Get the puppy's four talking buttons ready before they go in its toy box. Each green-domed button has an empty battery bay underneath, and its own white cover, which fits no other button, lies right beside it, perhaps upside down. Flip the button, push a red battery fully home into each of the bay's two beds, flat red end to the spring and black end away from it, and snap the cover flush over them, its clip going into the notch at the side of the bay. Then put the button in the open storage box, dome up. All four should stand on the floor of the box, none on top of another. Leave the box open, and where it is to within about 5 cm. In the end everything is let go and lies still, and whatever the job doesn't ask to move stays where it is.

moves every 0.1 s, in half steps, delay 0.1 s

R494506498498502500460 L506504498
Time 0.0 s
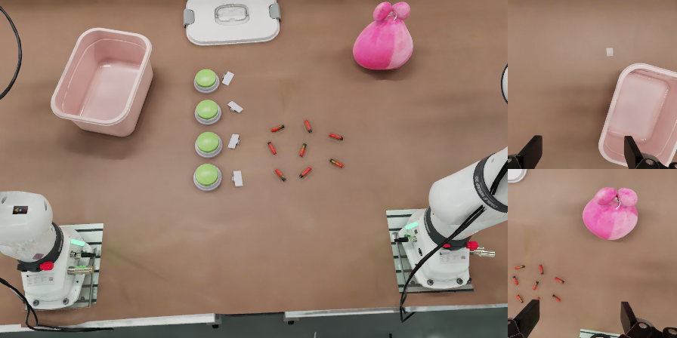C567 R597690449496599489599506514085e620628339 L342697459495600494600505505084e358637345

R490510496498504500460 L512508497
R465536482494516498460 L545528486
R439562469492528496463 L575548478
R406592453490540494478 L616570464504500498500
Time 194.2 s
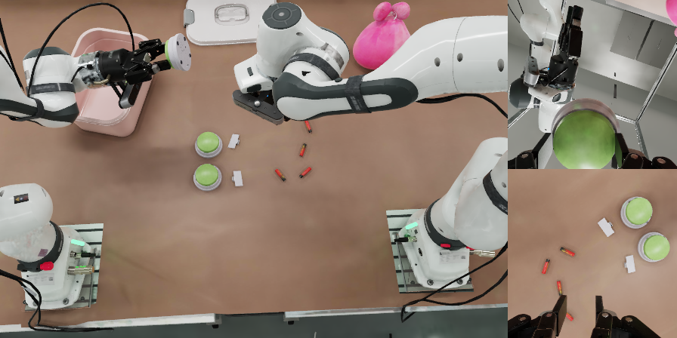C567 R511739382498600499409499541031e610628330 L451701406598478500507528596066e366630326

R526684453504374498500 L379530514500500586490
R522680457504384498500 L377536522500500586490
R520676461504396498500 L376536532500498586490
R515654471502424500500 L376538540500498584490
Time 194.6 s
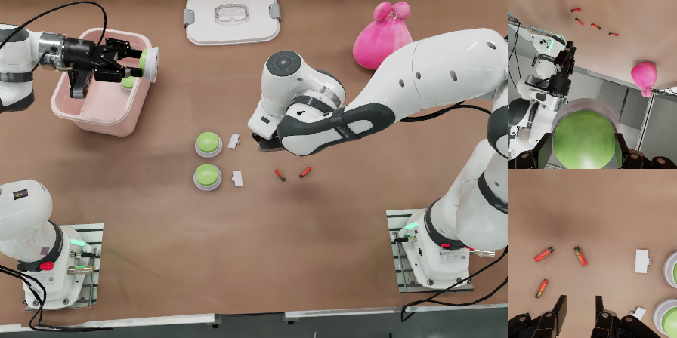C567 R514766376500600499402500479031e602630333 L431711407597525497495528596066e370628309

R511638477502446500500 L374542544500498584490
R505590482502470502500 L374546546502500584490
R501550482502482502500 L374550548502500584490
R499518484502490504500 L373552550502500582490
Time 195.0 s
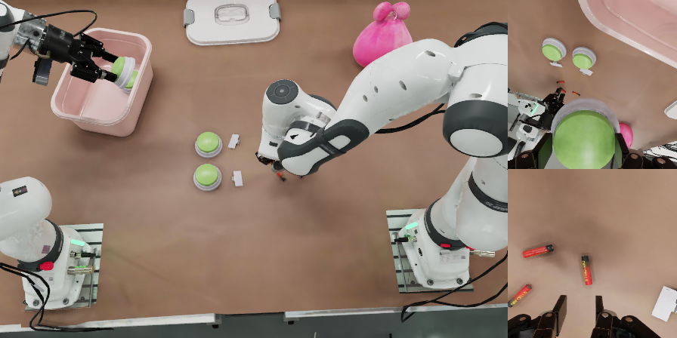C567 R516785374502600500411501454031e590635338 L410723411575566496486523596066e373629305

R497498486502494504500e510496504 L373552550502500582490
R497492488502496504500e514494503 L373552550502500582490
R500492490 L375554552500500580490
R502492496 L387552553500498574490
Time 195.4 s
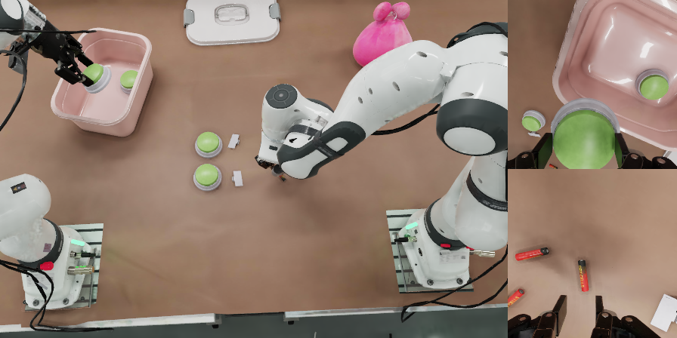C567 R515787373501600499412500452031e588636339 L388735416536593495480513597066e375629307

R504492496 L399550551499498568490
R506494494 L434560545500496546490
R508494494 L462572538501496526490
R510496494 L486596531502494508490
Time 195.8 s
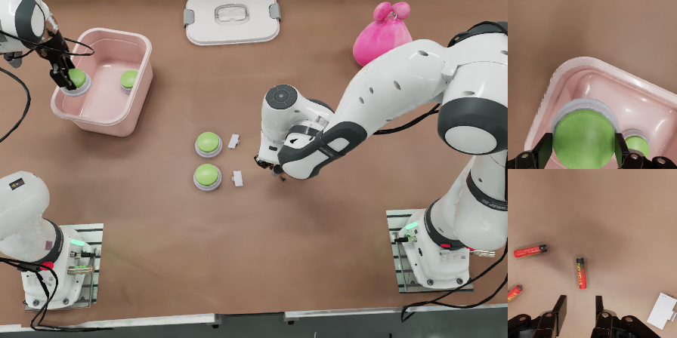C567 R514787373500600500413500451031e589636339 L372745420501600494479506598066e375629314

R510498496 L497620522502494500490
R508500498 L503636516500492496490
L507642514500492496490
L511624515500492494490
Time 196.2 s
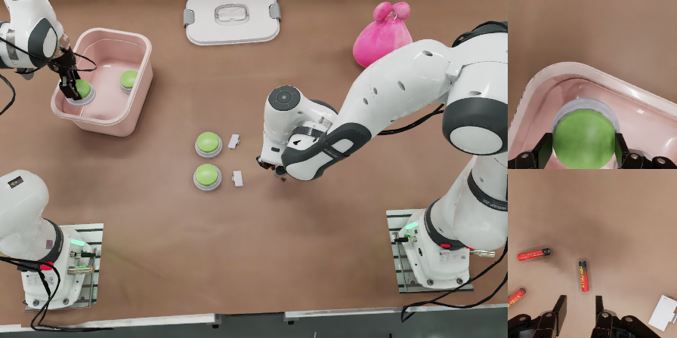C567 R516786372500600500413500451031e590635339 L370763421496600495480504598066e367630325

L513604517500490492490
L509564518500490494490
L503532518502490496490
L501504520502492500490
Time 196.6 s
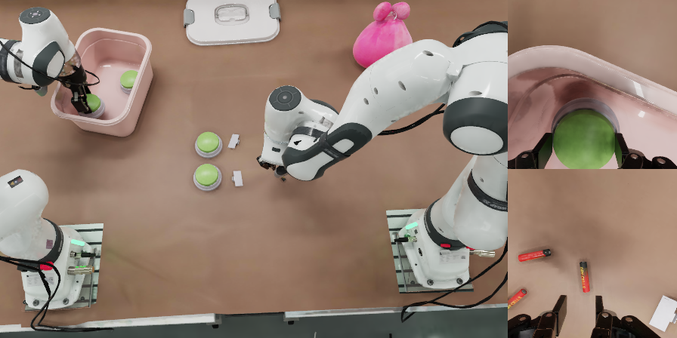C567 R516786372500600500413500451031e590635339 L371779420499600494480506598066e355633338

L501488522504492502490
L501484522504492502490
L501484522504492502490
L499486518502492502490
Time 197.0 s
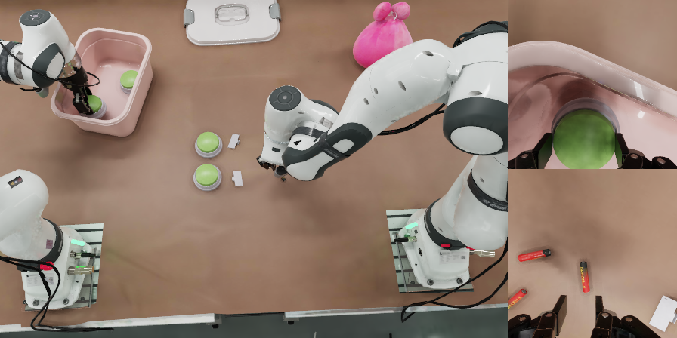C567 R516786372500600500413500451031e590635339 L371780421500600494479506598066e353634340

L498492510
L496496502
L494498496
L496500494
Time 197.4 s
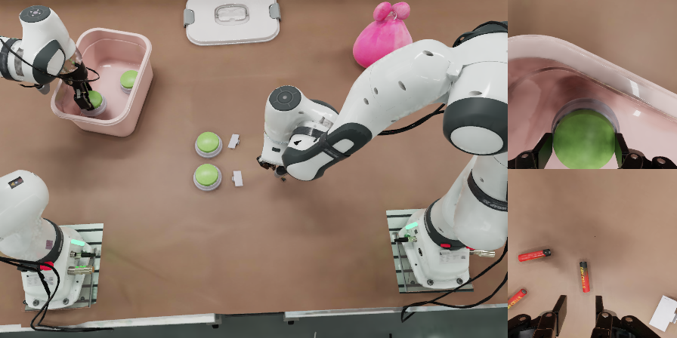C567 R516786372500600500413500451031e590635339 L372779424500600496476504597066e354634340

L496500494
L498498496
hold
hold
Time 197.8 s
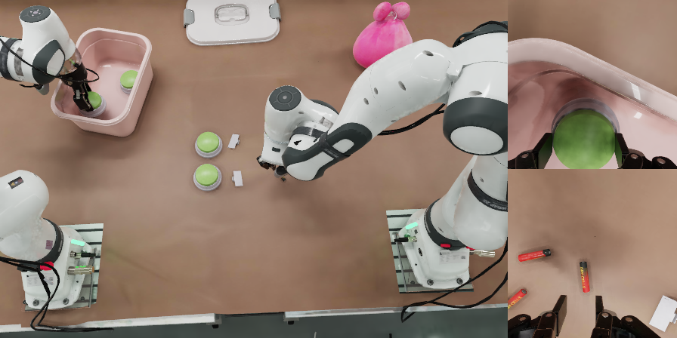C567 R516786372500600500413500451031e590635339 L371779423499600494476505597066e354634340

hold
L500510500
L500520500
L500542500
L504564500
L510572500
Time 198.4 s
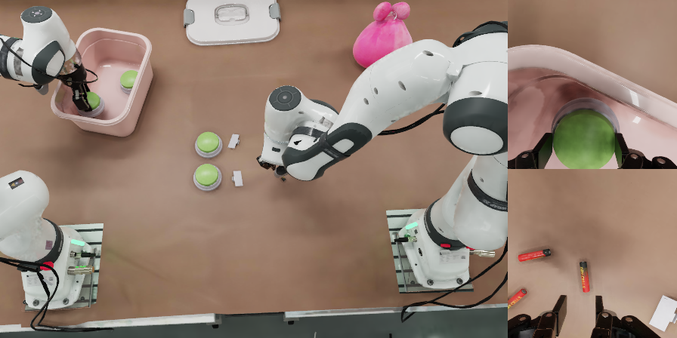C567 R516786372500600500413500451031e590635339 L369780423496600495477504597066e353635341

L518572501500500492490
L520562503500500490490
L518550505500500492490
L516538509502500492490
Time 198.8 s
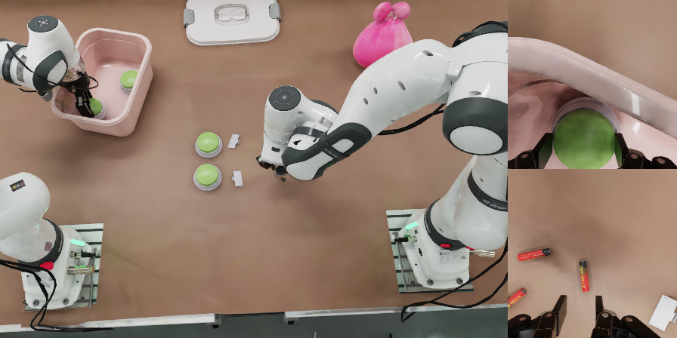C567 R516786372500600500413500451031e590635339 L369787422496600494477505597066e350637345

L515532511502500494490
L515526511502500494490
L516522509502500494490
L518520509502500492514
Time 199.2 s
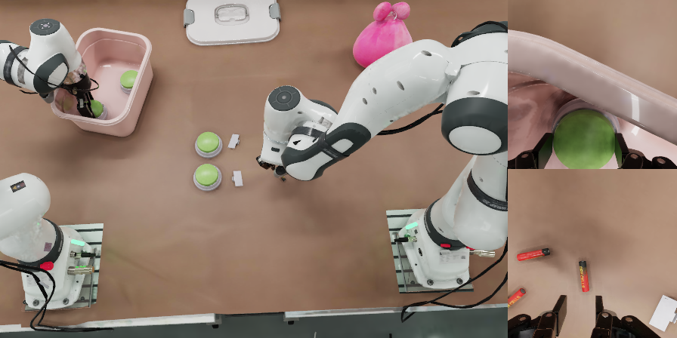C567 R516787372500600500413500451031e590635339 L369789422496600494477505597066e349639347

L516518509502500492510
L516518507502498492510
L516518507502498492505
L514510505500498494500
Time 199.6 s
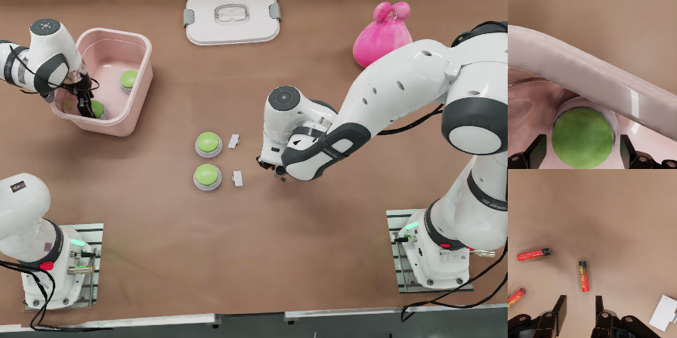C567 R516786372500600500413500451031e590635339 L370790423496600495477504597076e349639348

L510498500
L504464502
L502432502
L500408496
